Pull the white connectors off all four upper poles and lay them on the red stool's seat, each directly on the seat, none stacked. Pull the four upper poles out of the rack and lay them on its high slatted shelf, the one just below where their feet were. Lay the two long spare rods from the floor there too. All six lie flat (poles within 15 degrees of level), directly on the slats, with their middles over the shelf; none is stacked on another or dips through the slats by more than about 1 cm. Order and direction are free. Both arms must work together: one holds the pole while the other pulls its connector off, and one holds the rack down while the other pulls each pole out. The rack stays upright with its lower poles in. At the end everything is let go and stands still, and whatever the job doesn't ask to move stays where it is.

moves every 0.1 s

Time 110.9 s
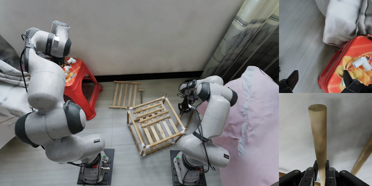C558 R607829397472581448588500453018e613678360 L367687394456587476451500587089e426628295

R496484496502494498490
R491468493504489496490
R489459489506486495490
R487454487506485495490
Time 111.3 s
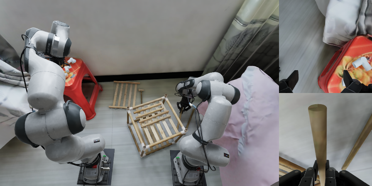C558 R603815394486585449595497469018e607664354 L367687394456587476451500587089e426628295

R488455486506485496490
R488457488505484497490
R487456488504483497490
R486455489502483497490
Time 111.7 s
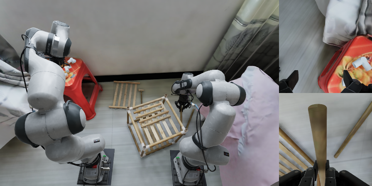C558 R597796389502589454600494493018e598647340 L367687394456587476451500587089e426628295

R486454489500484497490
R486456490498484499490
R486456490496483500490
R486460489495483500490
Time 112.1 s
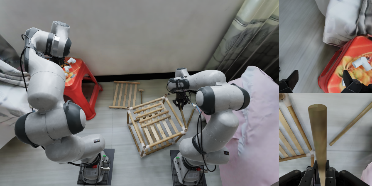C558 R591776385516587453598493519018e592638328 L367687394456587476451500587089e426628295

R486463489494483500490
R485468487494482500490
R484470487494483501490
R481474485495483501490
